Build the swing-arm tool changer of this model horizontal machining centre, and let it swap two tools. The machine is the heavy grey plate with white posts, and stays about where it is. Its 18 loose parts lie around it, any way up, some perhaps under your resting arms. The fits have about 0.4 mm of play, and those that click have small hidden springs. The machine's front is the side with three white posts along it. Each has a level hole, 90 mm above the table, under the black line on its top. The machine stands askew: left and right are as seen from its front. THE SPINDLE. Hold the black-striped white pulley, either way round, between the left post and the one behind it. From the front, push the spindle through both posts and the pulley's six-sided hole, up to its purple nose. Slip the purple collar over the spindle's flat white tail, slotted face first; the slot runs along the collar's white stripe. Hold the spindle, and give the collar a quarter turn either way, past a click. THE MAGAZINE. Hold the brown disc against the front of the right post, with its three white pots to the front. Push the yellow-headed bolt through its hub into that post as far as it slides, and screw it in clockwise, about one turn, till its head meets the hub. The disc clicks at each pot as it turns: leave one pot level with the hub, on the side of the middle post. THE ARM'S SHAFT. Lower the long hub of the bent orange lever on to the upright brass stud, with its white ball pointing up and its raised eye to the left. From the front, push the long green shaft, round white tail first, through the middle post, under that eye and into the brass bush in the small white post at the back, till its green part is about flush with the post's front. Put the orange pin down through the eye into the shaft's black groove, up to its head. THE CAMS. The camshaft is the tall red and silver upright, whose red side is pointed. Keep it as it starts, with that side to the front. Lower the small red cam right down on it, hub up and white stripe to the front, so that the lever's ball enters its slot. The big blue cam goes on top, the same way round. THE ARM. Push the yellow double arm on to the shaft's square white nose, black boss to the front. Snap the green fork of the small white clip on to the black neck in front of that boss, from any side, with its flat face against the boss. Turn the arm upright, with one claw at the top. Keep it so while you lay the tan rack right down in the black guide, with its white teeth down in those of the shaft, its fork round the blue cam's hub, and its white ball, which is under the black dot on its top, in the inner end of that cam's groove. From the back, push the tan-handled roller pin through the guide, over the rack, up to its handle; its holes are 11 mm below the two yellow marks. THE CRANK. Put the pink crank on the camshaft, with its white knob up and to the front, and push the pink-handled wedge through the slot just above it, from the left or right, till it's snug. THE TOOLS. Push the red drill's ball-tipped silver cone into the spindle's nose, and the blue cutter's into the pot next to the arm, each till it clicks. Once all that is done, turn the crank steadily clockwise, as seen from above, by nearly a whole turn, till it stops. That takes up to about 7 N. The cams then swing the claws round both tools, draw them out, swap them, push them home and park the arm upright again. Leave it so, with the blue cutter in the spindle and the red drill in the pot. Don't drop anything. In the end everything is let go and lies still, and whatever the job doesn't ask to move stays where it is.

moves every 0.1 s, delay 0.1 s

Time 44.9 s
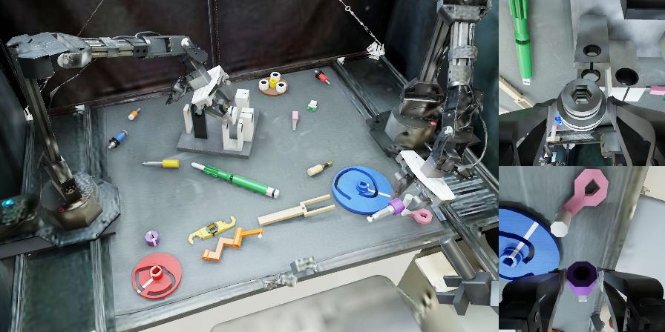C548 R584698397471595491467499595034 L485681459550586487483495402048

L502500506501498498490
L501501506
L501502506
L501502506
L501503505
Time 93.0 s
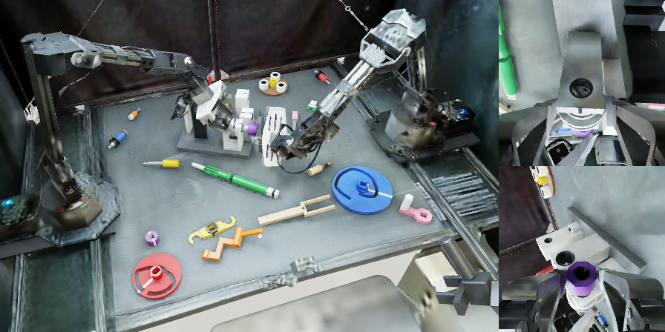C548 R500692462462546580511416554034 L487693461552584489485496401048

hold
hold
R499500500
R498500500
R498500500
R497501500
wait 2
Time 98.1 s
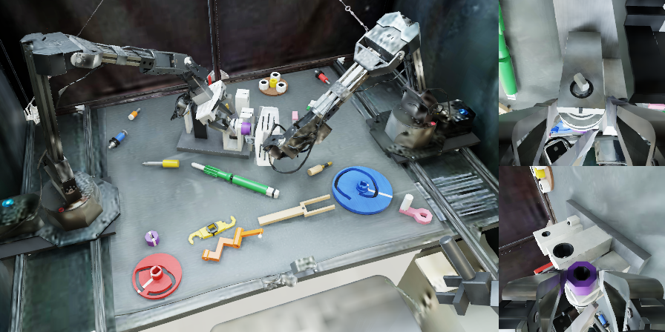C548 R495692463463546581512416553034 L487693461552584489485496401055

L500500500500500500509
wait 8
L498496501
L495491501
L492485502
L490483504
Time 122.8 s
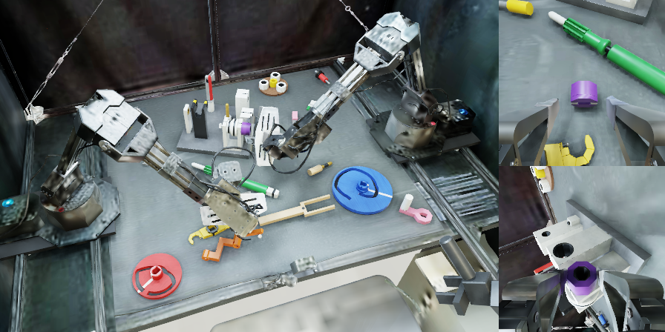C548 R495692463463546581512416553034 L481705410479562576404500473046

L482453494491507508500
L474442497489508511500
L469441499489508512500
L470449499488509512500
L472455500488509512500
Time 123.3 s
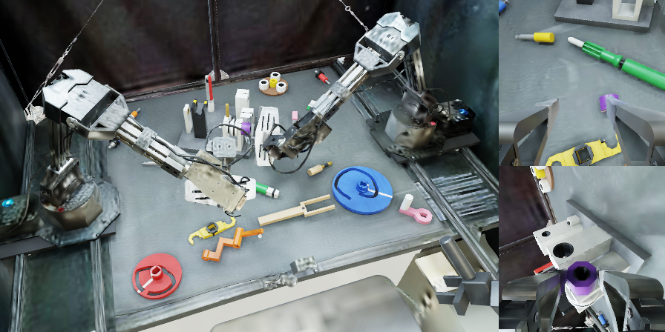C548 R495692463463546581512416553034 L471684408476568569403480487046

L477465501488510512510
L482472501487510512510
L488483503487510512506
L493490505487510512500
L497495504487511511500
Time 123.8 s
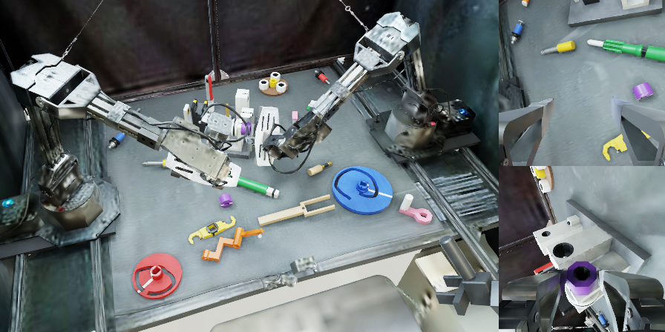C548 R495692463463546581512416553034 L464674408472575559410457513056

L499496504486512510500
L501497503486512509500
L503496503485512508500
L503496502485513507500
L503496502485513506500
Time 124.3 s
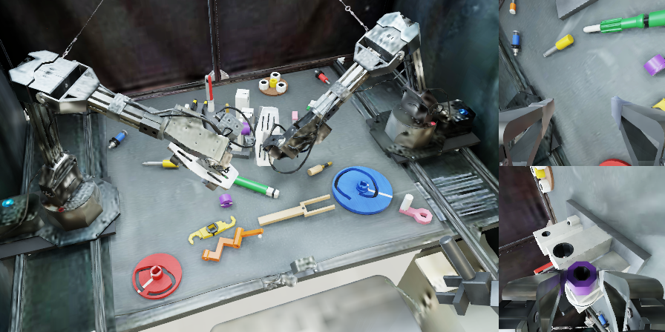C548 R495692463463546581512416553034 L463675409469581550424447538056

L503496503485513506500
L504496503485513505500
L504496503485514504500
L504496502485514503500
L504496502486514503500
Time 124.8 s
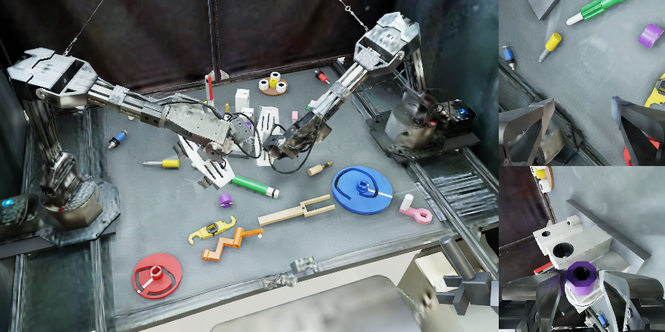C548 R495692463463546581512416553034 L463675410469587539443450565056

L503496503486514503500
L504496503485515502500
L503496503485515502500
L503496503486515501500
L503497502486515501500
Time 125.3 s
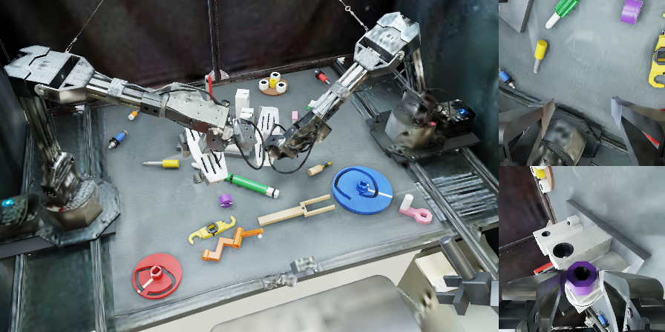C548 R495692463463546581512416553034 L463675410470591527468464588056

L502497502486516500500
L502497503486516500500
L501498503486516499500
L501499503486516499500
L501499503486516498500
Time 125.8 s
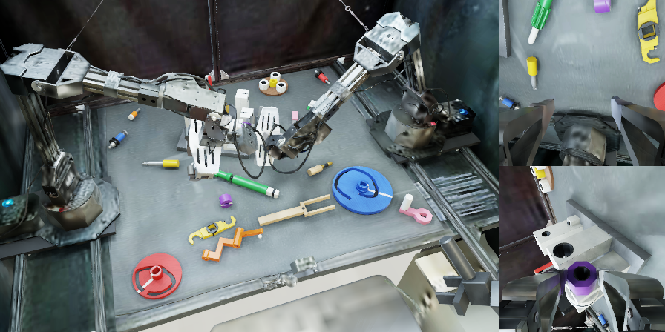C548 R495692463463546581512416553034 L464675411473595517492480598056

L501498503487517497500
L501498503487517497500
L501498502487517496500
L501499502488517496500
L501499502488517495500
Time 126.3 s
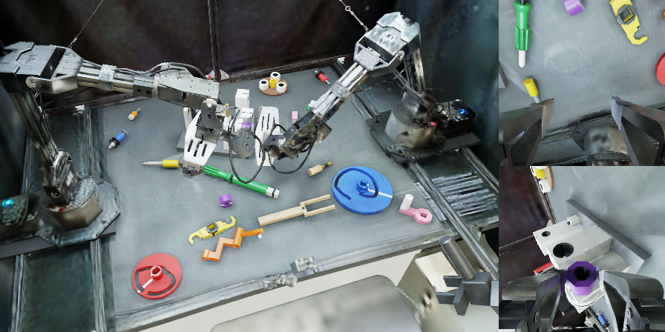C548 R495692463463546581512416553034 L463675411477597506521499598056

L501499502488517494500
L501498502489517494500
L502498502489517493500
L502499502489518493500
L502498502490518492500
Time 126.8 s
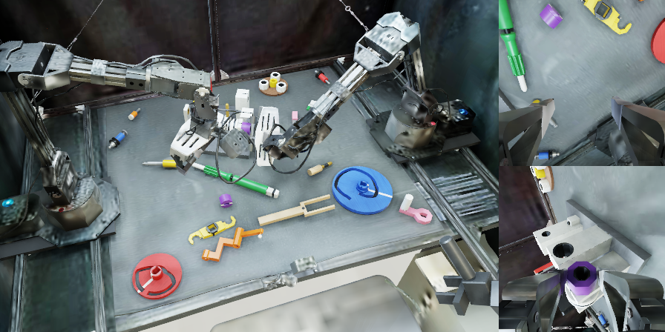C548 R495692463463546581512416553034 L463675412484599495552512585056

L502498502490518491500
L502499501493511494500
L502499500497503496500
L502499500
L503499499
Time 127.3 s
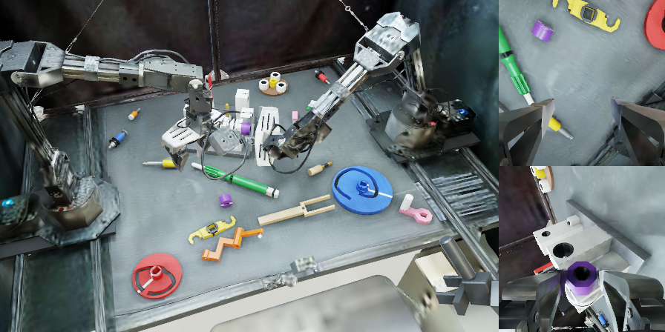C548 R495692463463546581512416553034 L463675412488599491563515577056

L503499499
L502499499
L502499499
L502499499
L503499499
L503499499
L502499500
L502499500
L502499500
L502499500
L502499500
hold
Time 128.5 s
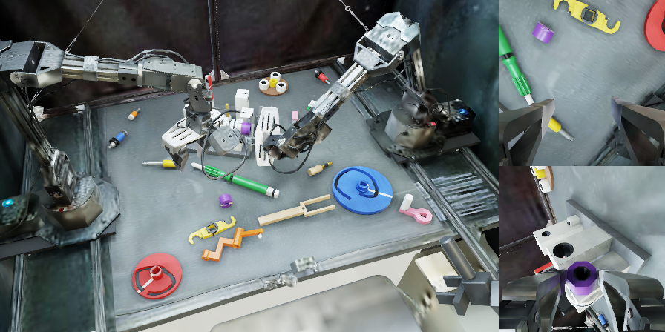C548 R495692463463546581512416553034 L463675412489599490562514577056

hold
hold
L500500501497507497500
L500500501494515494500
L502503502493518492500
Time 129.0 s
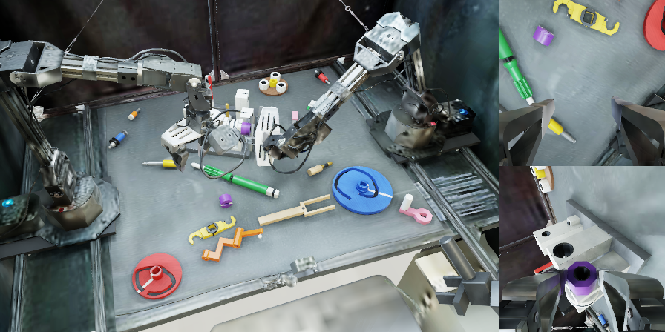C548 R495692463463546581512416553034 L464675412492599488569514571056

L506507502494518492500
L513516502495518491500
L517524501495518491500
L522531502495515492500
L524535502496514493500
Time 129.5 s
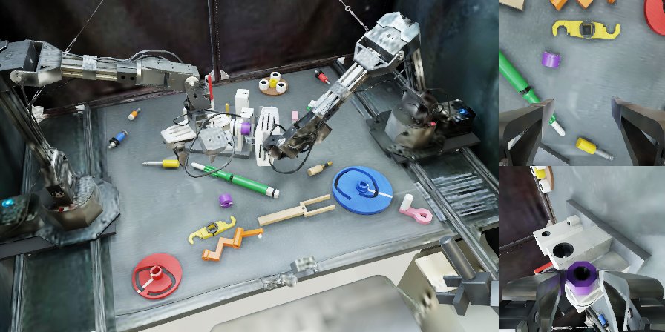C548 R495692463463546581512416553034 L470681413502598481588507547056

L520532501497510495500
L518531501498509496500
L516530501498508497500
L514528501498507497500
L511523501498505498500
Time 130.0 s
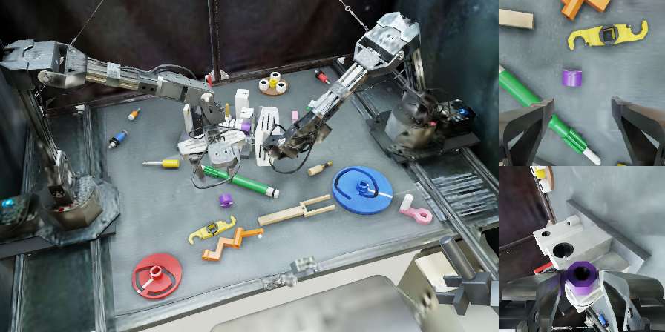C548 R495692463463546581512416553034 L478693414507597478595501533056

L507518500499504499500
L504516499
L502515499
L501514498499501500500
L500512498
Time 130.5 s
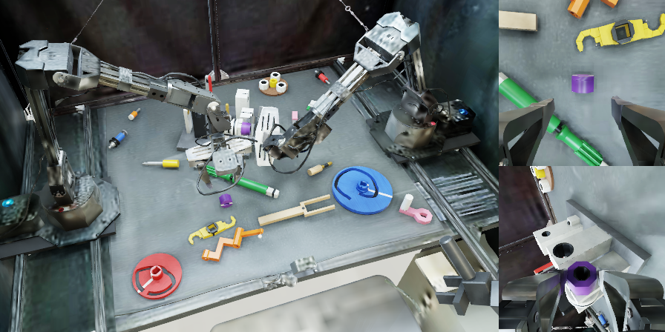C548 R495692463463546581512416553034 L481699414508597477596499529056

L500510498
L499509499
L498509499
L498508499
L498508499
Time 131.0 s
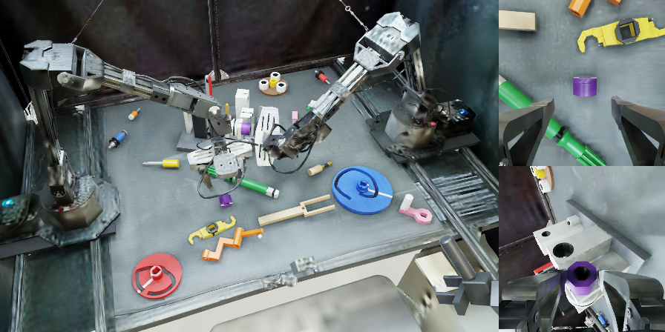C548 R495692463463546581512416553034 L482701414509597477596498529056

L498507499
L498506499
L498505499
L497504498
L497504499
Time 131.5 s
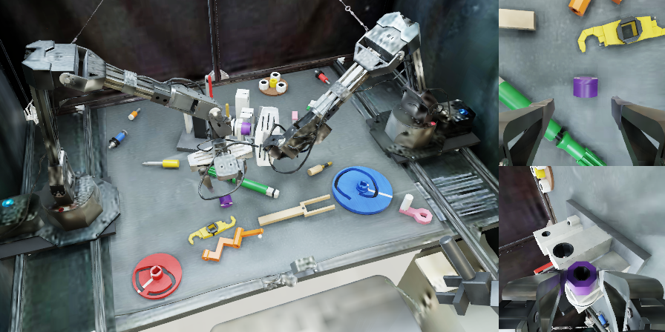C548 R495692463463546581512416553034 L481702414508597477596499529056

L498503498
L498503498
L497503498
L498503498
L498503498
L498503498
L498503498
L498503498
L498503498
L498503498
L498503498
L498503498
L498503498
L498503498
L498503498
L499502499
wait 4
L500503498
L501506496
L501512494
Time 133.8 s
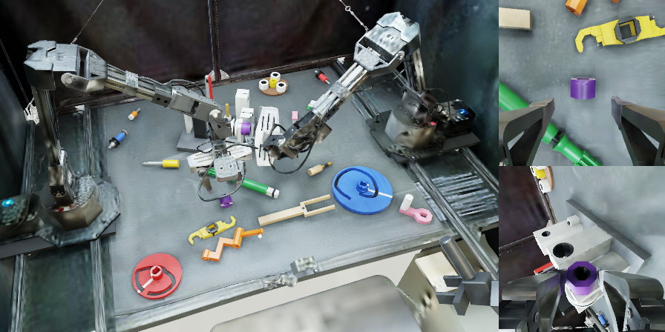C548 R495692463463546581512416553034 L481703414508597477596500529056

L502513494
L501511493
L501509493
L501509494
L501508495
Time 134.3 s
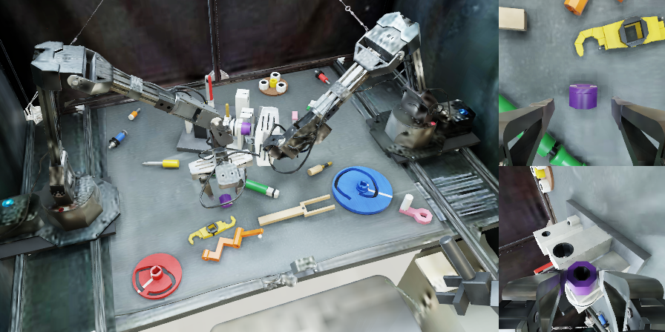C548 R495692463463546581512416553034 L482709412508597477595500530056

L501507496
L500504496
L500504496
L500504495
L500505496
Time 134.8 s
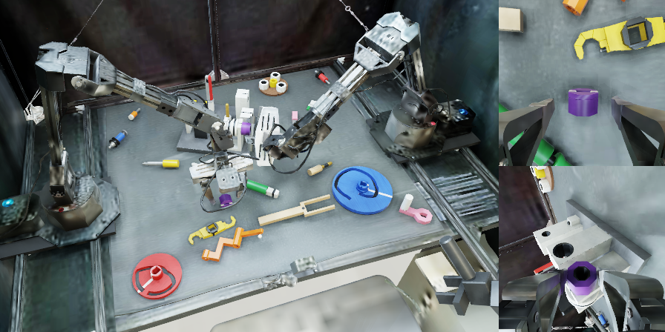C548 R495692463463546581512416553034 L482710412508597477595500530056

L501504496
L500502497
L500501497
L500501497
L500500498
L500500498
L500500497
L500500497
L500500497
L501499498
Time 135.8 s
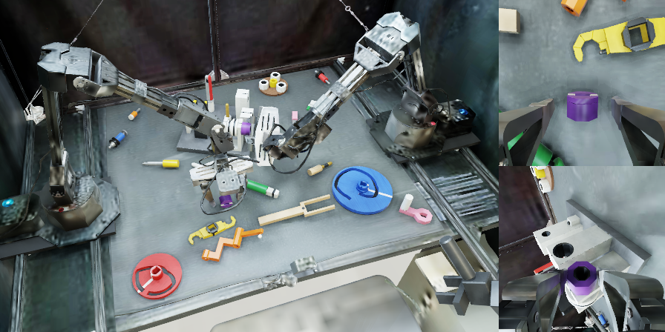C548 R495692463463546581512416553034 L482711411507597477596500529056

hold
hold
hold
L501499500500500500460
L501499500500500500460
L501499500500500500460
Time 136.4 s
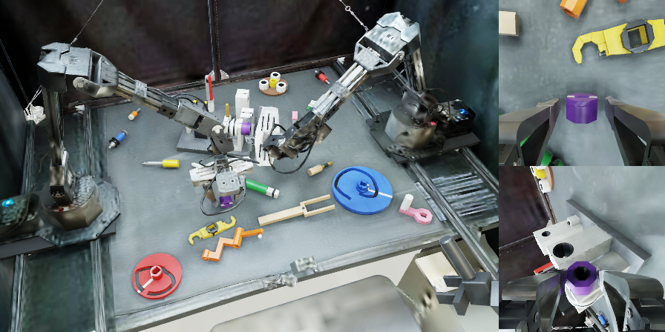C548 R495692463463546581512416553034 L482711411507597477596500529029

L501499500500500500472
L501500500500500500472
L501500500500500500472
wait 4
L501493500
L501487500
L501476501
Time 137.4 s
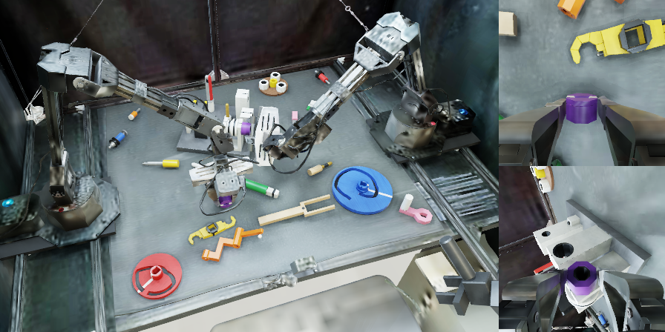C548 R495692463463546581512416553034 L481711410505597476596502528029

L503466502
L504466502
L504472502
L503479502
L503483502
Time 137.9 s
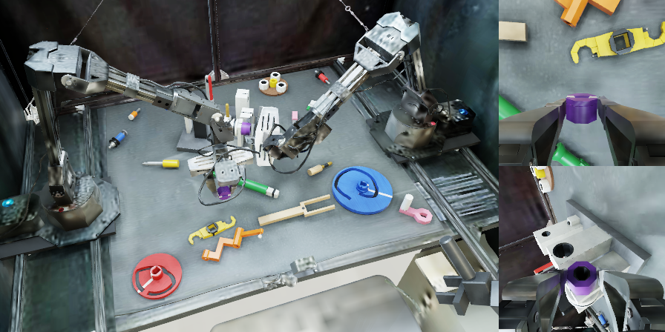C548 R495692463463546581512416553034 L481702410505597476596502528029

L503487502
L504489502
L503491502
L503491502
L504492502
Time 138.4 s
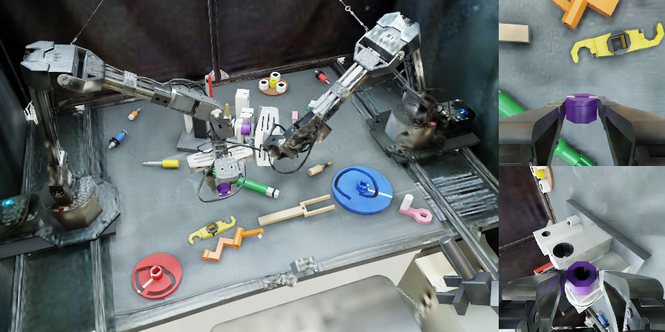C548 R495692463463546581512416553034 L481700410505597476596502528029

L504492502
L503493502
L503493502
L503493502
L504493502
L503493502
L503494502
L502495501
L502495502
L502495501
L502496502
L502496502
L502496502
L502496502
L502496502
L502496501
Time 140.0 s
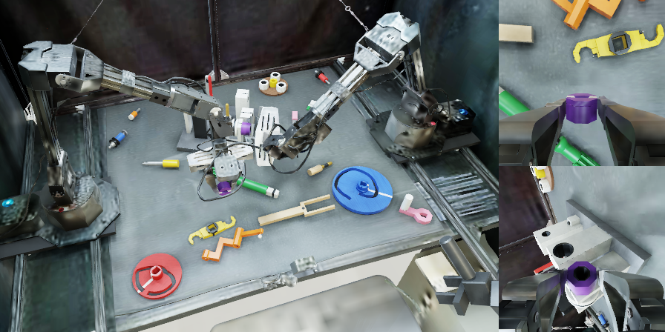C548 R495692463463546581512416553034 L481698411506597476596501528029

L502497500
L501499500
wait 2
R500500500506500499500
R500499501511500498500
R500500500514500497500
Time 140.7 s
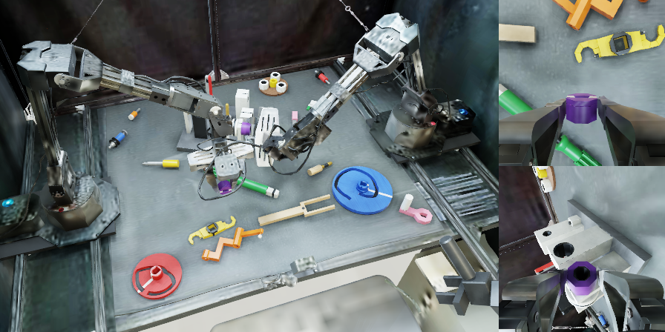C548 R495692463463542583511413548034 L482698411507597476596500529029

R500500500515500497500
R500499501511500499500
R500500500505500500500
hold
hold
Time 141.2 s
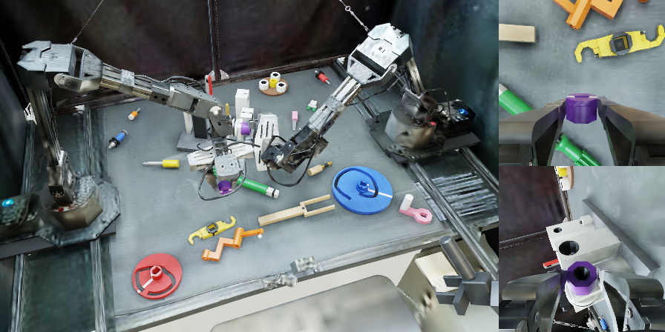C548 R495692463464531588509407537034 L482698411507597476596500529029

hold
L500489500
L500478501
L501459501
L502447501501499501490
L501439501
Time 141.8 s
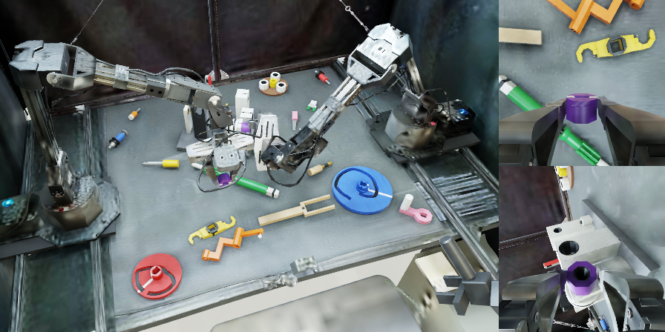C548 R495692463464531588509407537034 L482686411507597477595500530029

L500437501501499501490
L498442502502498502490
L498447503503497502490
L497458505506495503490
L496466506508493503490
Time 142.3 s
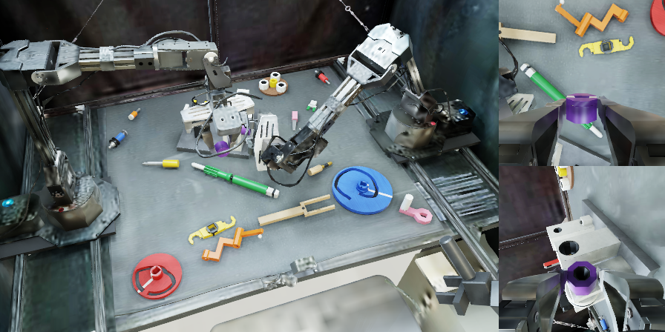C548 R495692463464531588509407537034 L481662413505598481594502535029

L496478508510490504490
L496487511512488504490
L496494513514487504490
L496498515515486503490
L497499515516486502490
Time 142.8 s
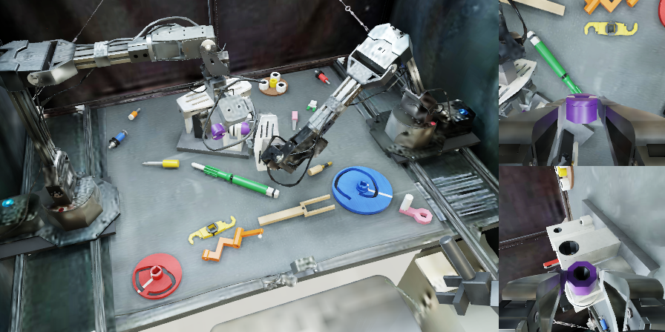C548 R495692463464531588509407537034 L479656418502600500585498553029

L497499516516486501490
L496500516517486500490
L495501517517486499490
L495503517517487498490
L495503518518488498490
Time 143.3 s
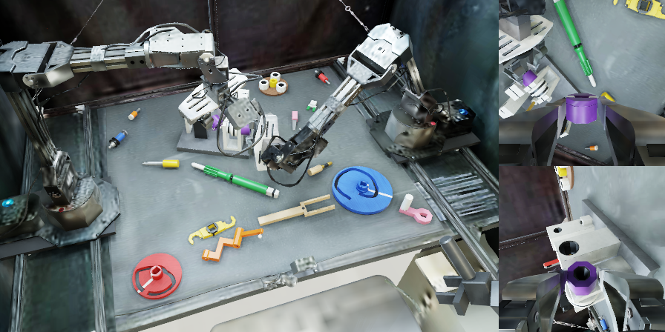C548 R495692463464531588509407537034 L478655425501597524570482569029

L495503519518488497490
L494502519519489496490
L494502519519490494490
L494502519519491493490
L495502520519492492490
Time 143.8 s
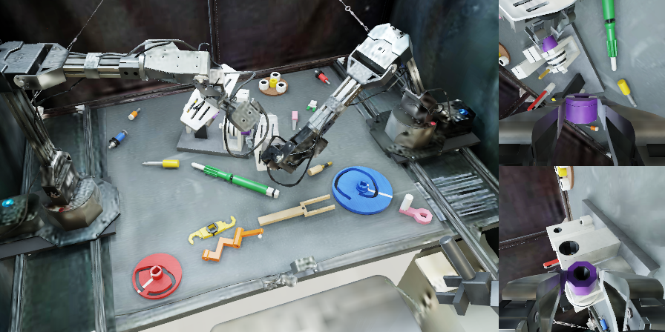C548 R495692463464531588509407537034 L476655434504586551552455573029

L495502521520492491490
L495501521520494490490
L495501521519496489490
L495500522518498487490
L495500523518498486490
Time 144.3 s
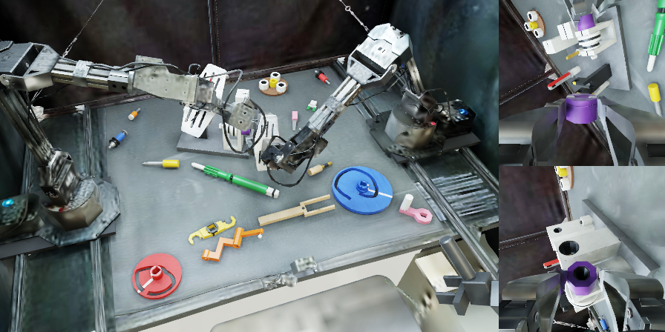C548 R495692463464531588509407537034 L474654441512571570535431564029

L496500522518500486490
L496500522517502485490
L496503521516504486490
L496507520514505486490
L497517517512506489490
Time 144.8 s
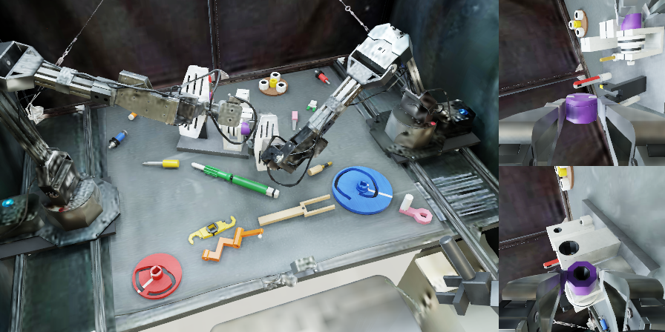C548 R495692463464531588509407536034 L473654450530547583513412545029

L497525516510505491490
L498535512507504494490
L499542510505504497490
L499538507504503501490
L499540506503502502490
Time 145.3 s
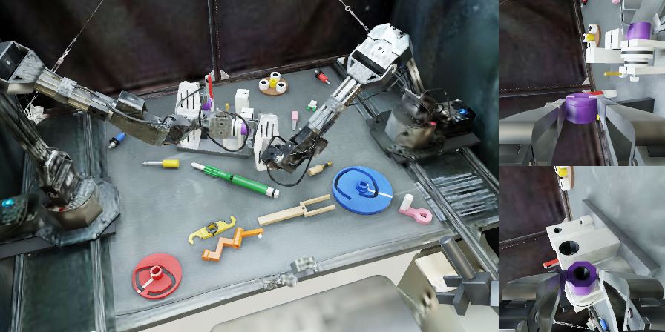C548 R495692463464531588509407536034 L473666453540537584504408539029

L498544506502501502490
L497542506502501503490
L497542509501501503490
L498540511501501503490
L497532510501501503490
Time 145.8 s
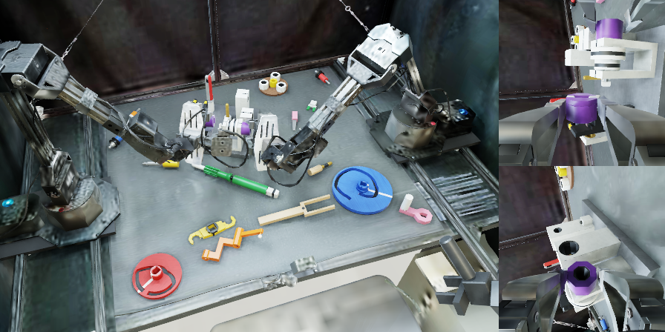C548 R495692463464531588509407536034 L474680455541537583503408539029

L497527512501501503490
L498523513501501503490
L498522515500500503490
L496518511500500504490
L497514510501500503490
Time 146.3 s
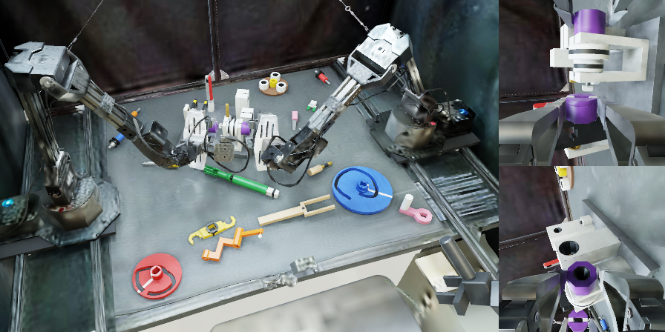C548 R495692463464531588509407536034 L474688460541537583504408539029

L498511509
L498510510
L498509510
L499507507
L499507506
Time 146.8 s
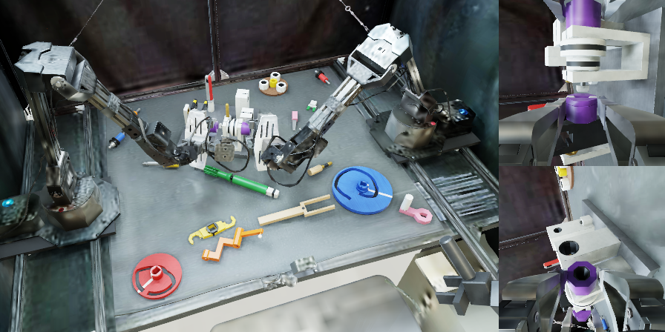C548 R495692463464531588509407536034 L474690463541537583505408538029

L500507506
L499506507
L499506506
L499506506
L499506504
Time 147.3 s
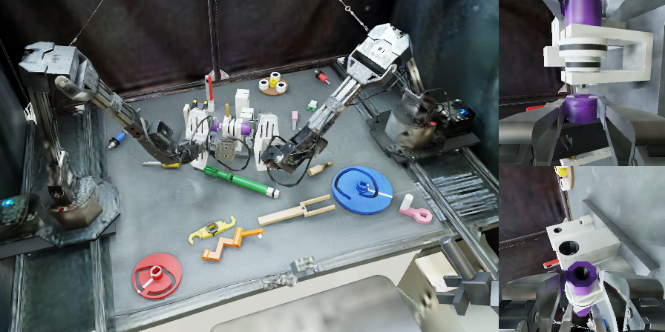C548 R495692463464531588509407536034 L475691464541537583506408538029

L498505504
L498505503
L498505503
L498505502
L498505502
L498505502
L498505502
L498505502
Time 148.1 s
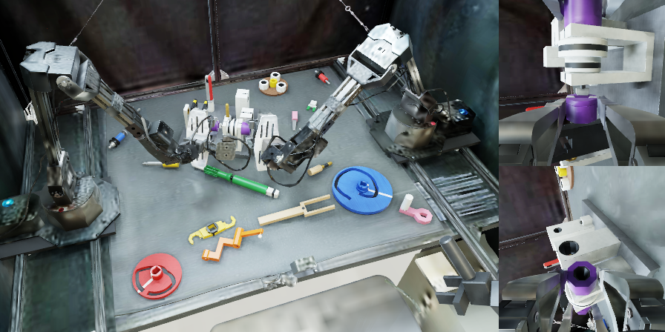C548 R495692463464531588509407536034 L475691465541537583506408538029

L498503502
L499501502
L499501502
hold
hold
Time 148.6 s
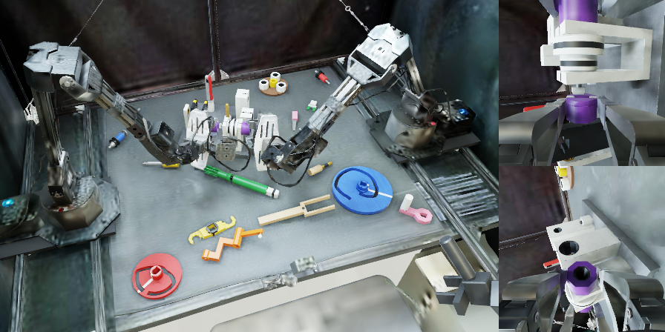C548 R495692463464531588509407536034 L475692465540537584506408538029

hold
hold
L499499501
L498499501500499501490
L498499501
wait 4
